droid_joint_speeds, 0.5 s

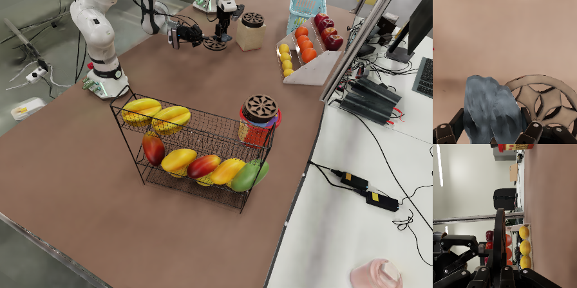R joints 64 37 26 -130 -101 77 -108, 267 -57 142, 100 7 0, 0 0 -100, 10. L joints -38 25 -22 -109 14 131 -71, 335 3 149, 2 1 -100, 6 -100 -1, 75. Camera 855 -1143 871, -23 54 -81, 88 47 6

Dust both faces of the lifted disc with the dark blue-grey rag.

[0.00, 0.00, 0.00, 0.00, 0.00, 0.00, 0.00, 1.00, -0.23, 0.42, 0.05, 0.70, 0.07, -0.29, -0.08, 0.59]
